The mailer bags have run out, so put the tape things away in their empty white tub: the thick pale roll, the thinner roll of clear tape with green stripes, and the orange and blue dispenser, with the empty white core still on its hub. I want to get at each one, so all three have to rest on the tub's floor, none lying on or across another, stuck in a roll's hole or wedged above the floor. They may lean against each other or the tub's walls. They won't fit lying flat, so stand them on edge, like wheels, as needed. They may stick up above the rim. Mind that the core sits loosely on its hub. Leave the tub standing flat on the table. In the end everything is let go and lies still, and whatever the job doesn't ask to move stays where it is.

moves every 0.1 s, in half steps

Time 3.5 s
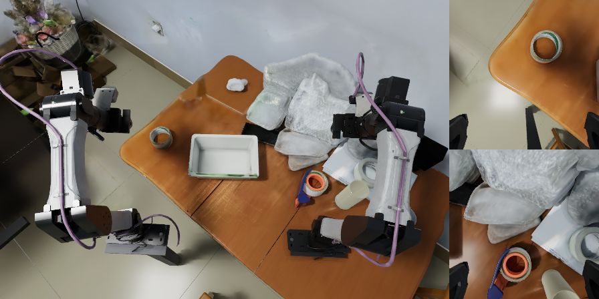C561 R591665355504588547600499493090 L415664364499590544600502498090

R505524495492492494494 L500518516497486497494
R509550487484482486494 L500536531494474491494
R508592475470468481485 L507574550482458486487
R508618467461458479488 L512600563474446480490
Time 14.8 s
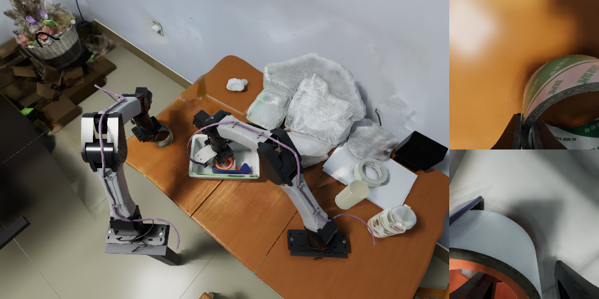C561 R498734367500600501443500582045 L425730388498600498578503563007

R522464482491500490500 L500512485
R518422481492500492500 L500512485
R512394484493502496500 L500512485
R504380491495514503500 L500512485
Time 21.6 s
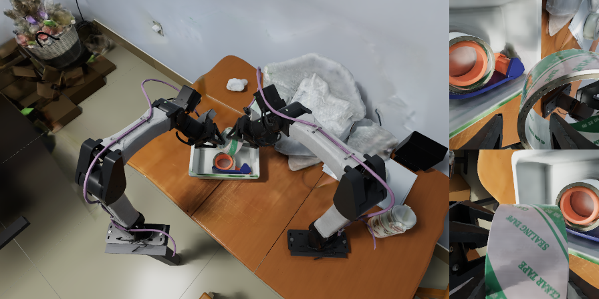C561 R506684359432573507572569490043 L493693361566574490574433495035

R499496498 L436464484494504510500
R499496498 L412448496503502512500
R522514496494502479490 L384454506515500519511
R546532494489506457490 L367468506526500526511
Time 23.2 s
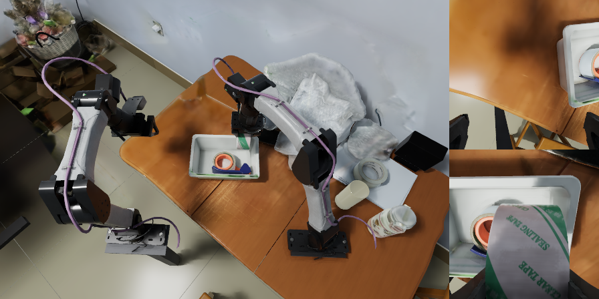C561 R515695369494600501600506494043 L432681367525594525596478485088

R515506496499500488490 L487504491498502507500
R515508494497500488490 L487504491496502507500
R513508495497500490490 L490504492497500505500
R509506496498500492490 L492504494
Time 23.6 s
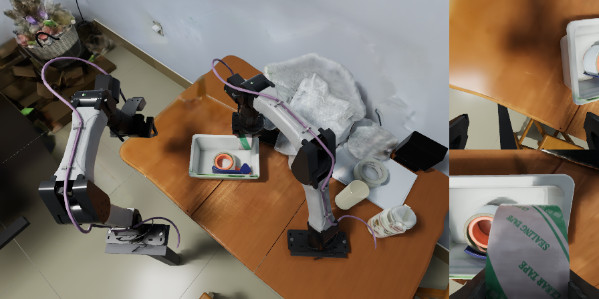C561 R516696369498600500600502495043 L431681366523594524597480484088

R506502498 L495502497
hold
hold
hold
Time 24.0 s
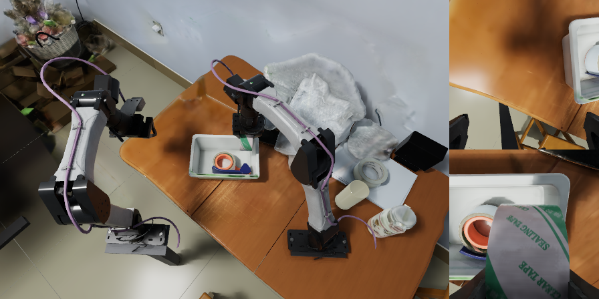C561 R517696369500600500600500495043 L430681366522594524597481484088

hold
R492512508503500503490
R488524516505500505490
R488544516505500505490
R490560511
R493564506
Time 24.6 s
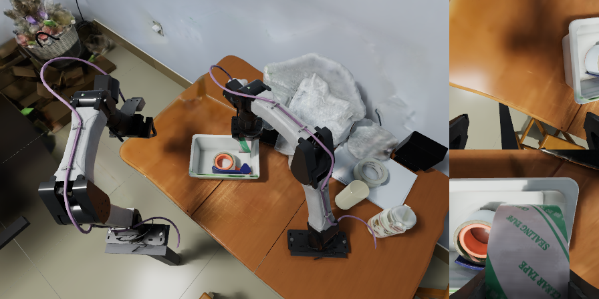C561 R517704369500600500600500495043 L430681366522594524597481484088

R492560508503500503490
R490554511505500505490
R488552511506500507490
R492560508505500505490
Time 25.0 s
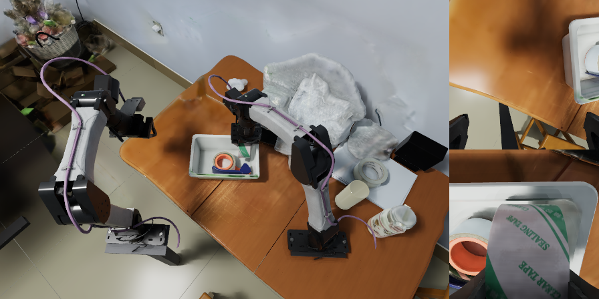C561 R517713369501600499600499495043 L430682366522594524597481484088

R493562506505500505490
R493560506
R493558506503500503490
R497548503501500502490
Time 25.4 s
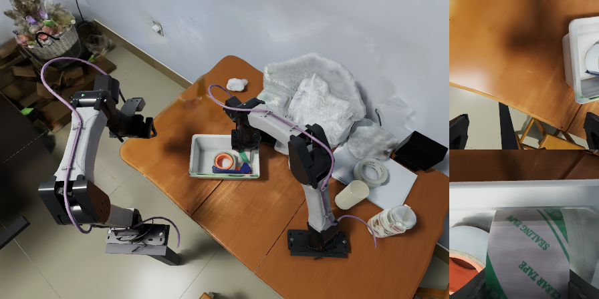C561 R517722368501600498600499495043 L430682366522595524597481484088

R501542496498500501490
R503530495
R503522495
R504522493498500499515
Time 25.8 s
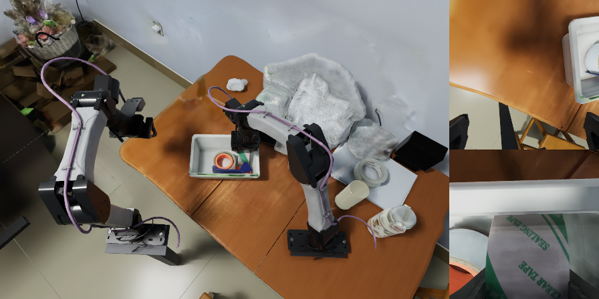C561 R517723369501600498600499495043 L430682366522595524597481484088

R504522493498500499515
R504522493498500499514
R504518493
R503512495
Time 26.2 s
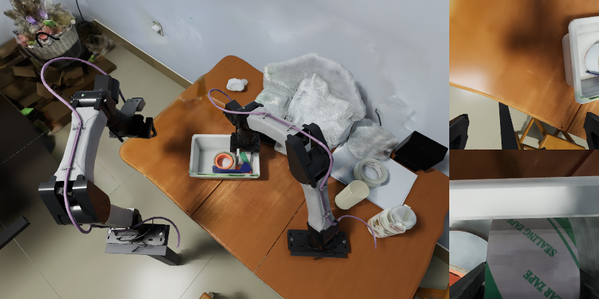C561 R517726368501600498600498495056 L430682366522595524597481484088

R500504500
R508482490495500497500
R515460478490500494500
R516424475490500492500
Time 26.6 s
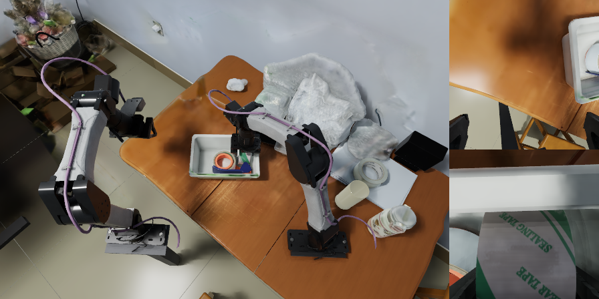C561 R518725367503600495600497495056 L430682366522595524597481484088

R513392480492500494500
R510370489498502499500
R512366489
R537378482500512500500
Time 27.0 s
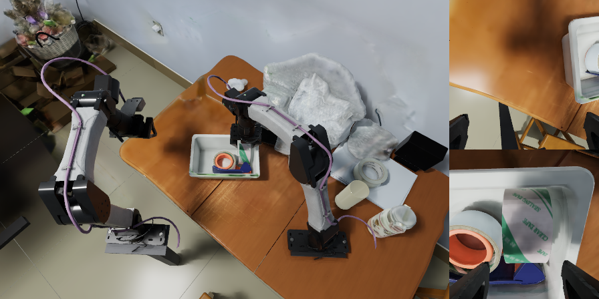C561 R517711368503600495600497495056 L430682366522595524597481484088

R561390480502520501500
R600414470505534503500
R629424472508546506500
R649438463507552504500
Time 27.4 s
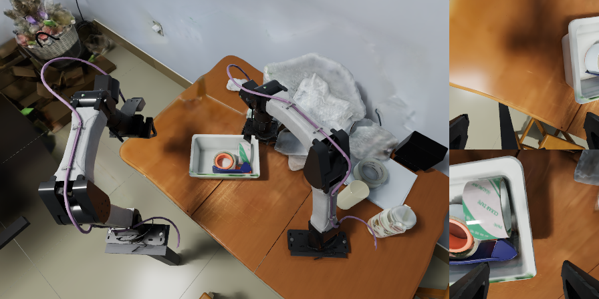C561 R529701365503600495599497484056 L430682366522594524597481484088

R648446463507552504500
R645458460507550504500
R644466458507550502500
R644472458507550502500
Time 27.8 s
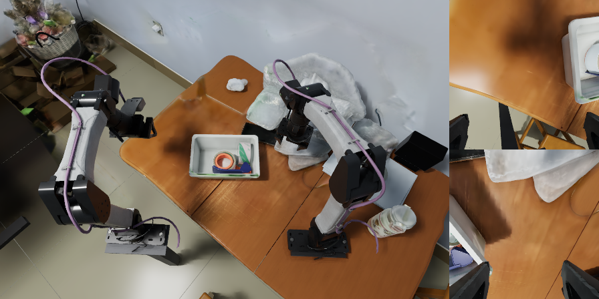C561 R557696359501600495589497454056 L430682366522594524597481484088

R643476461509550502500
R643482462509548502500
R644486464510544499500
R644492464510542499500
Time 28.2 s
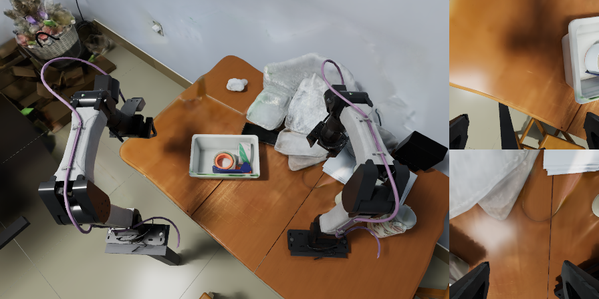C561 R582695354499600496570498429056 L430682366522594524597481484088

R643496462510540499500
R645502462510540497500
R643504462509540496500
R642510465509540496500
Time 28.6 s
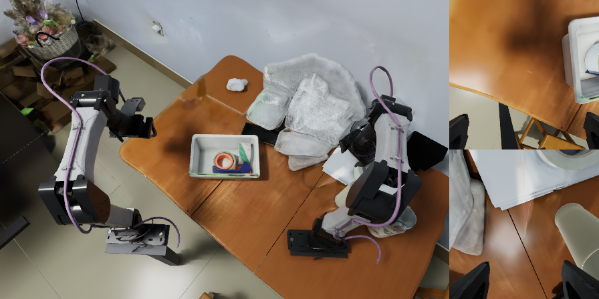C561 R607697347499600498548499412056 L430682366522594524597481484088

R644518464507540496500
R645530468505540497500
R646532474505540495500
R626534485508532492500
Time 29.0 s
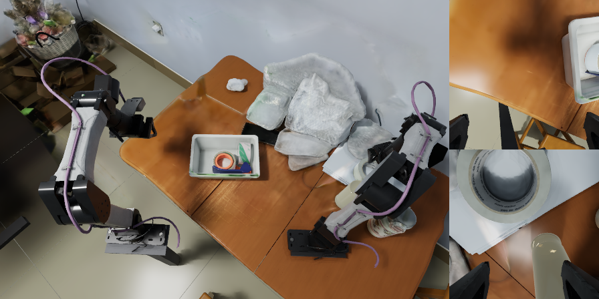C561 R630705341497600497524498403056 L430682366522594524597481484088

R610540492510526489500
R562542492507516494500
R527544491502508499500
R504528493
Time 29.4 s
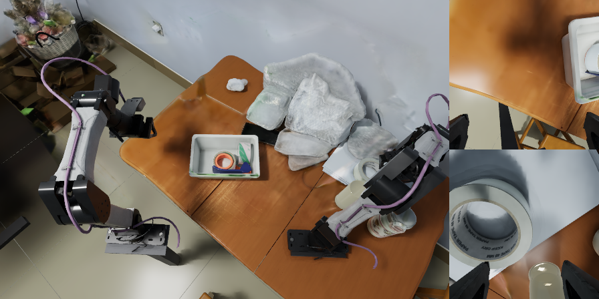C561 R639713338498600498514499401056 L430682366522594524597481484088

R503512497
R506498500
R504494501
R502494499
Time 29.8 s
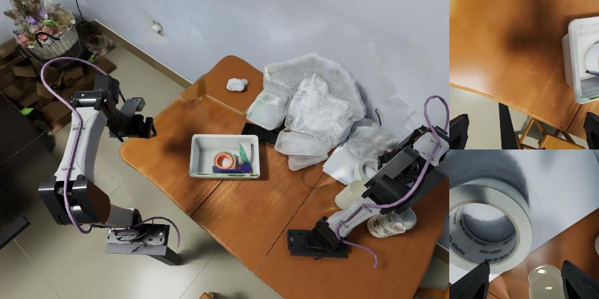C561 R640714339498600498514499401056 L430682366522594524597481484088

R502494499
R502494499
R502494499
R502494499
R500494500
R500496500
R501496502
R501496502
R499496502
R508510508503500497500
R519524516506500492500
R521546517506500492500
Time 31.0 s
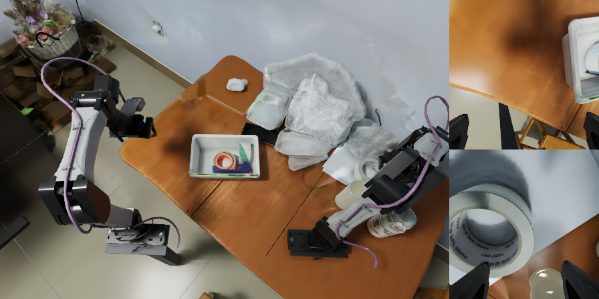C561 R641715339500600500515500401056 L430682366522594524597481484088

R516566512505500495500
R508576506
R503580505498500501500
R498568499497500503500
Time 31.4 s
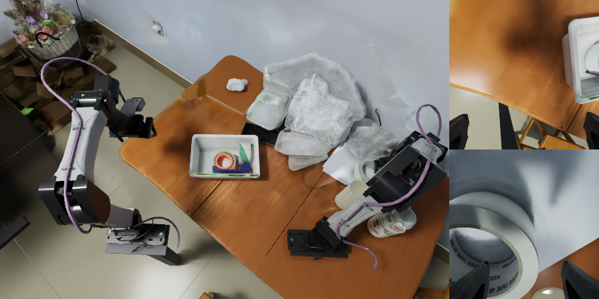C561 R641724339501600501515500401056 L430682366522594524597481484088

R493556496495500505500
R493538496497500505500
R495526497
R496520499497500503460
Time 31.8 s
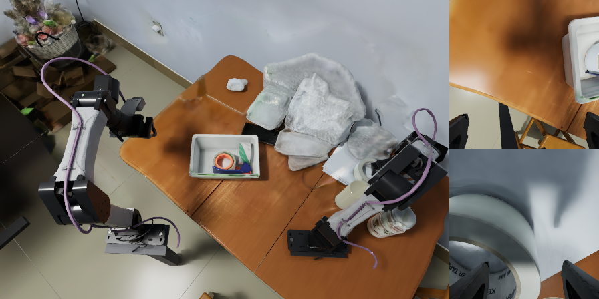C561 R641728339500600500515500401047 L430682366522594524597481484088

R495518497497500503460
R495520497497500503463
R495518497497500505482
R495518497497500505483
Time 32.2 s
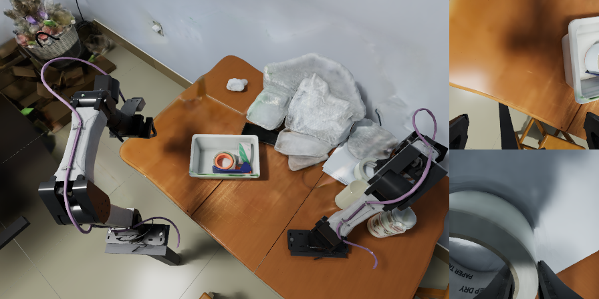C561 R641728339500600500515500401018 L430682366522594524597481484088

R493518498497500505483
R495518497
R482498488492500508490 L530492503499498490500
R472476478489500513490 L561484503499498480500
R470440481490500515490 L601474498496498468500
R470406481491500515490 L631466497494498460500
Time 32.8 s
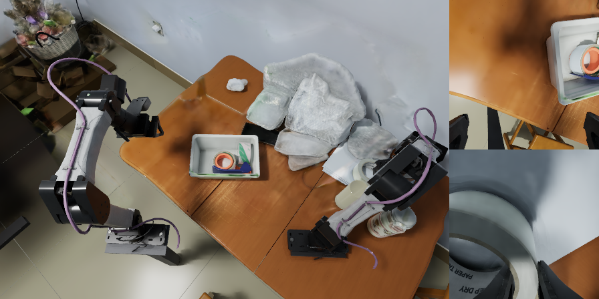C561 R639725337495600496515497401018 L439681365531593522595472484088

R475380498500498508490 L647458494489498457500
R476368510509494502490 L652452495486498456500
R439372518521484501490 L652450497481500458495
R404380527529474501490 L652458497472500458495
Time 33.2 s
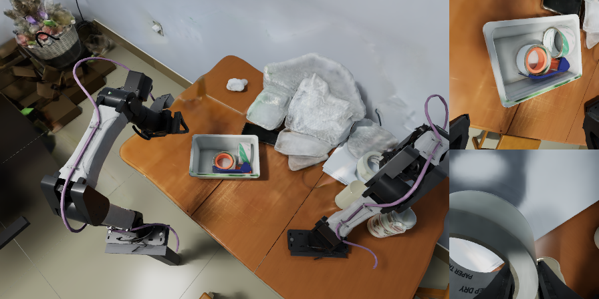C561 R636711339494600499518500402018 L462675363549586515587453484086

R364396532535464505490 L654464495467502461495
R343414531536458511490 L653464493466504464500
R334432529535456516490 L647468494467506467500
R336438530535454516490 L640472498470506473500
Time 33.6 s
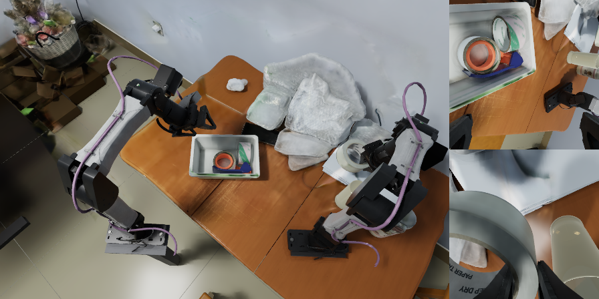C561 R616701343491599511536513408018 L482672362561579501578439488083

R340440538538454517490 L607492497477504483500
R341442542541454516490 L578508496481502492500
R339446542540454520490 L543508499489500497500
R337450541539456523490 L526502506495500497500
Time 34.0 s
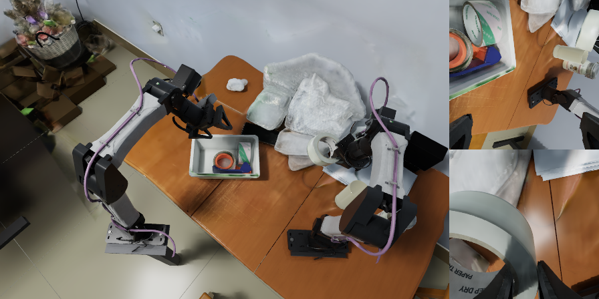C561 R588695347477595520561530426018 L495673360565575491575434494083

R336454545538456527490 L517498508
R335456547539456529490 L516496506
R332458546538454534490 L516496506
R330458547536454536490 L514498505
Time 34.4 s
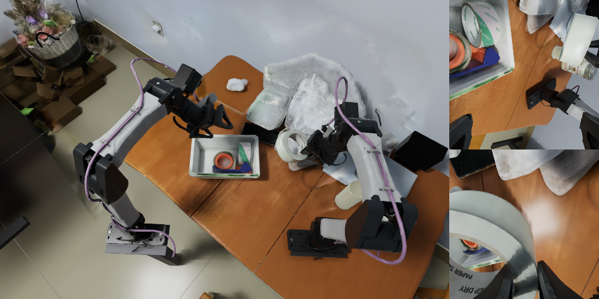C561 R562693351461589521574545449018 L496672361566575491574433494083

R330460545535452540490 L512498505
R328466545532450541490 L509502502
R332478544526450543490 L504502501
R333482540521450542490
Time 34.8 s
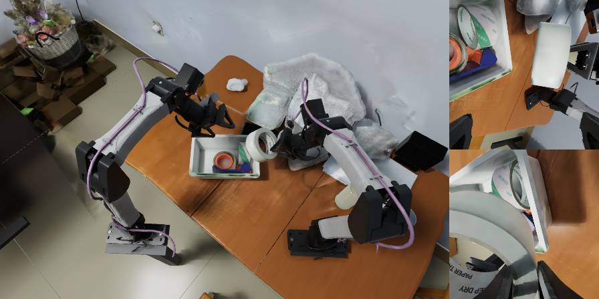C561 R538695354443581513577558474018 L497672361566574491574433494083

R364484532517460535490
R390482523513466527490
R429466523514480523490
R455452524516488521490
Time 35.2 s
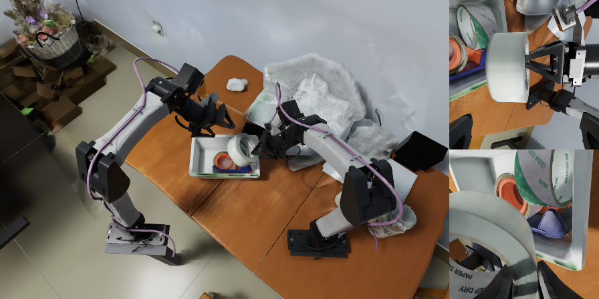C561 R525700354437578502577562483018 L497672361566574491574433493083

R469444523520494520490
R472444520517494518490
R474446517517494516490
R475446517515494517490
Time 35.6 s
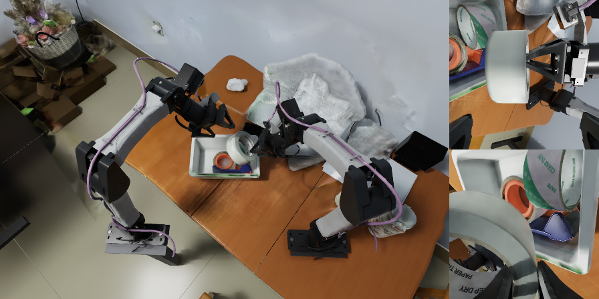C561 R524698356435576504575564485018 L497672361566574491574433493083

R479454514514496515490
R486468508511496512490
R492480500506498507490
R498486499
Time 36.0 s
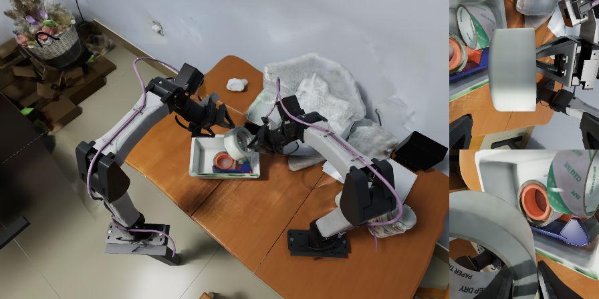C561 R522694357431572506572569489018 L497672361566574491574433493083

R499490498
R502496499
hold
hold
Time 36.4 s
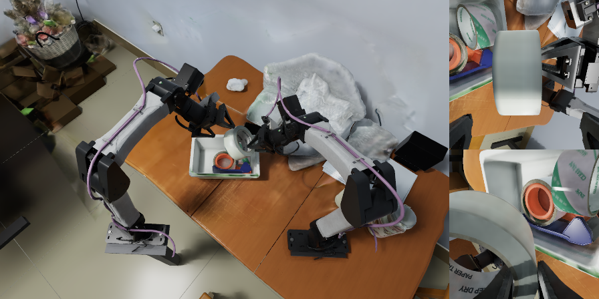C561 R521693357431572506571570490018 L497672361566574491574433493083

hold
L510506508504498499500
L521514515508496498500
L533530516508496498493
L540548512504496501493
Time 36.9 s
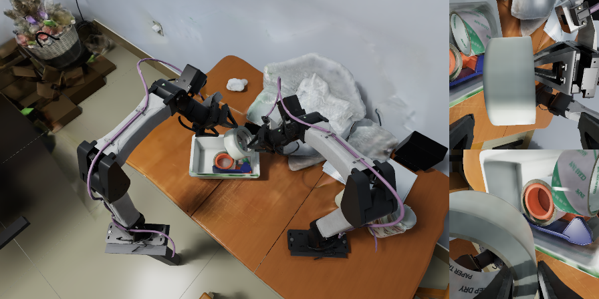C561 R521693357431572506571570490018 L499673362568573493572431492080

L541560508502496501494
L541564508
L532562502497496505500
L524554496493498506500
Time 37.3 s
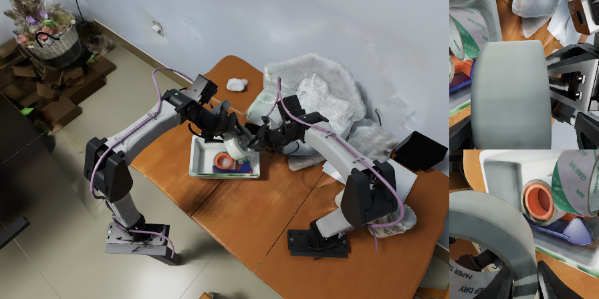C561 R521693357431572506571570490018 L506682361568573491572432492074

L512536499495498505500
L502526501497496505500
L499518502499496504460
L497516503499496504460
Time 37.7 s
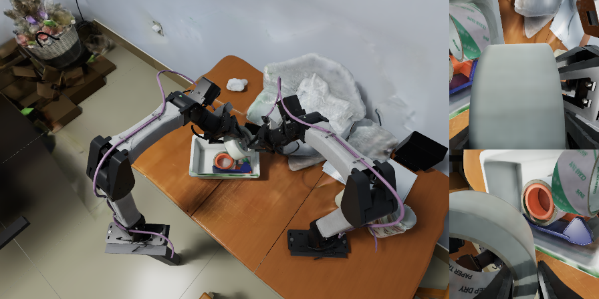C561 R521693357431572506571570490018 L507684361567573490573432493056

L496516501499498504460
L501508498498500501460
L501508498498500501460
L501508498498500501460
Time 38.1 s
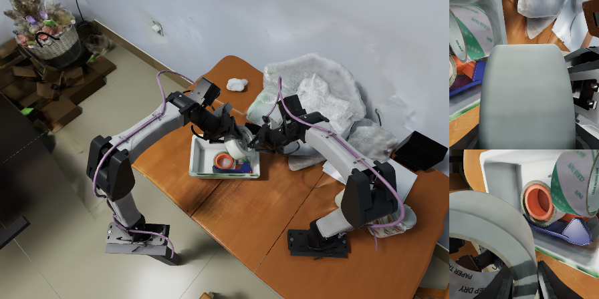C561 R522693357431572507571570490018 L507685361567574491574433493046

R498502499499500498530 L501506498
R498502499500500500530 L501506498
R498502499500500500524 L499504498
R503504497 L499494502
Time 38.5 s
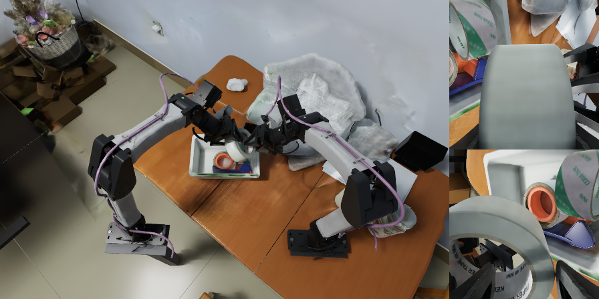C561 R521693357430571508571570492047 L507687360565575489575434494046

R505506495 L499486504
R505506495 L499486504
R520496480491498496500 L499486504
R535486466484496496500 L501486502
R562466467489498490500 L501488502
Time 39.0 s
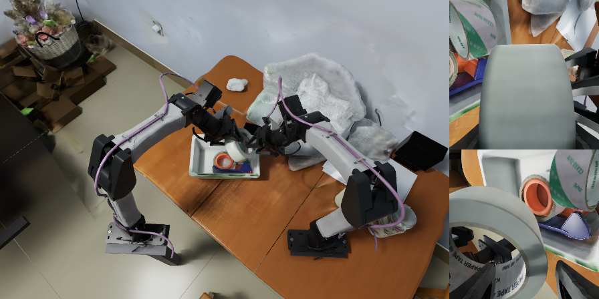C561 R523692355431572504572569489047 L507687360565575489575434494046

R583450476499498488500 L501488502
R608452478511500479509 L467502500502494522490
R626468475519500468509 L433518497501490545490
R644490466521500455515 L399522500503488567490
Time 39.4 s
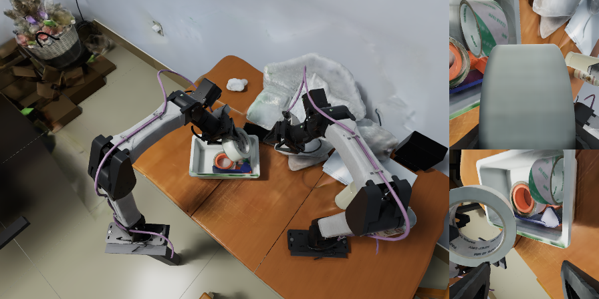C561 R539684354437577513576564490058 L503687361558581492581442496046

R654502464523500446510 L374528500503490582490
R660508462520498441515 L365526506502494588490
R662510462515496438511 L360532512502496593490
R657514461505494439515 L369540514501500589490
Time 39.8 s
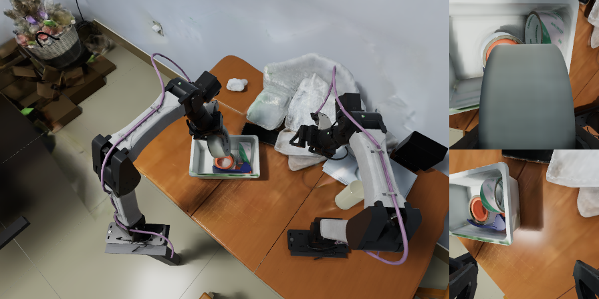C561 R563683351458587526589545493077 L490685363527596499596473498046

R654510464501494442510 L377542514500502585490
R624502476502494454510 L410540511498502563490
R597496485503496464506 L440540509497504542490
R557496489500494477500 L459532502495504528490
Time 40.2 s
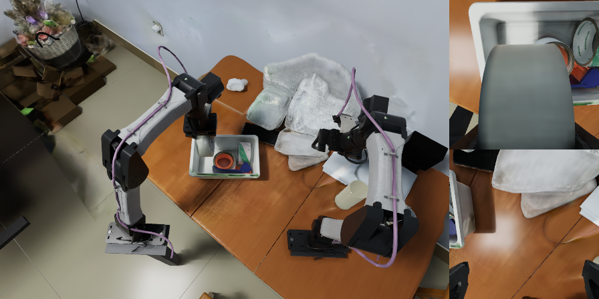C561 R581683348477592530596527492089 L482688366504600501600496497046

R531498492498492486500 L469524500495502520490
R516502492496494491500 L473520499496502518490
R512504491496496493500 L474518496494502516490
R511504493494498493500 L476518496494502516490
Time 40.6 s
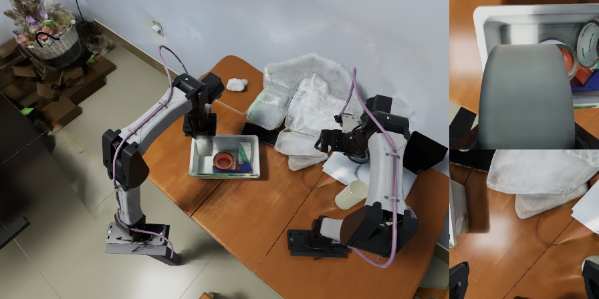C561 R582683348479593530597524495089 L481688366502600502600498497046

R511504493495498495500 L476520496493502514490
R509502494495500495500 L481516497495500512490
R505502497 L485510498496500509490
R504504499 L489506497498500507490
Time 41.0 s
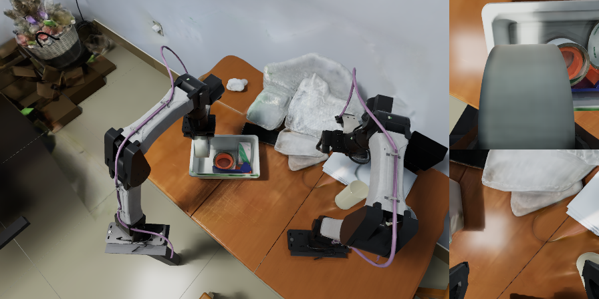C561 R583683347481594529598521495089 L479690366497600500600503496046

R500504500 L493506496
R501504502 L498504499
hold
hold
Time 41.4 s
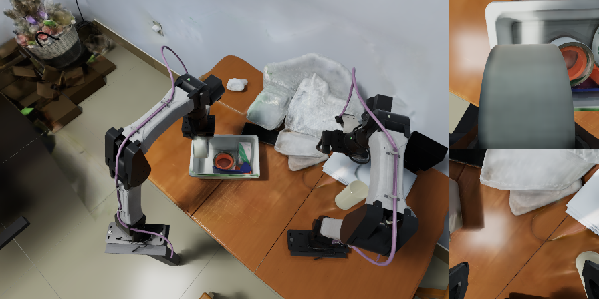C561 R584683347481594528598521494089 L478690366496600500600504496046

hold
hold
hold
hold
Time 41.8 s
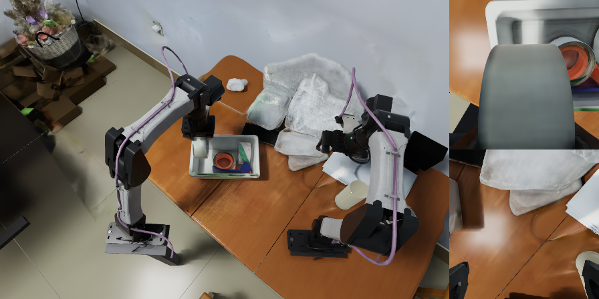C561 R584683347481594528598521494089 L478690366495600499600505496046

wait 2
L505508511501498498490
L510516522505496495490
L511532528505496495490
L512544530507496494490
L512556524505498495490
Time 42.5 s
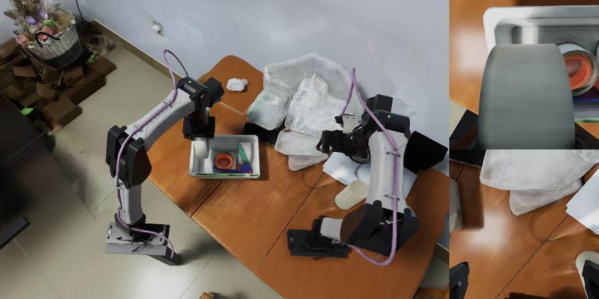C561 R584683347481594528598521494089 L478695368496600500600504498046

L513560519507498494490
L515560517507498494490
L515558517508500492490
L515556517508500492490
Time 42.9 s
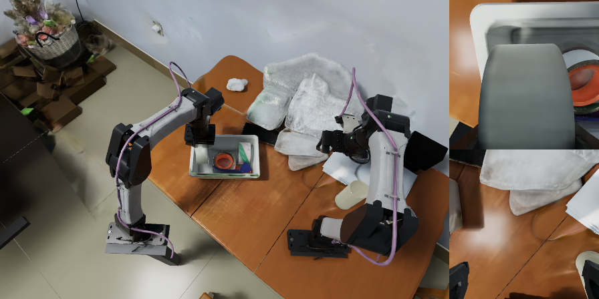C561 R584683347481594528598521494089 L478707368495600498600505498046

L515556517508500492490
L514552515507500494490
L512552515507498494490
L506546507501498498490
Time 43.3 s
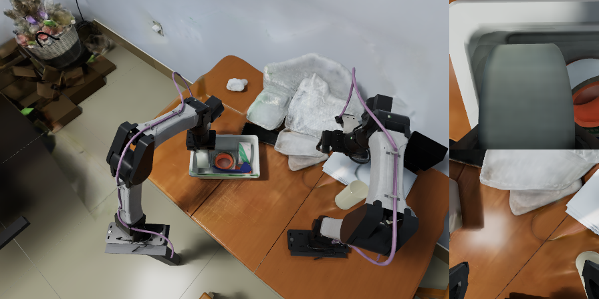C561 R584683347481594528598521494089 L478716368496600499600504498046

L499538498498500501490
L498522499
L497520497
L497520495498498501514
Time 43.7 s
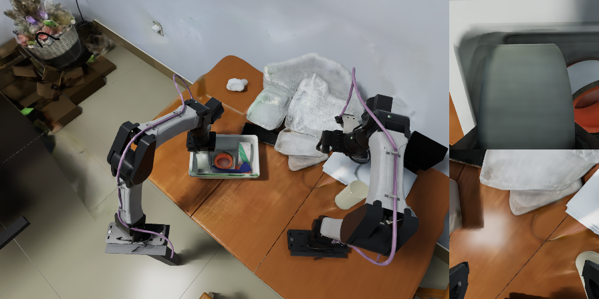C561 R584683347481594528598521494089 L478718368496600499600504498046

L497520495498498501513
L497520495498500501512
L500508500
L501504502
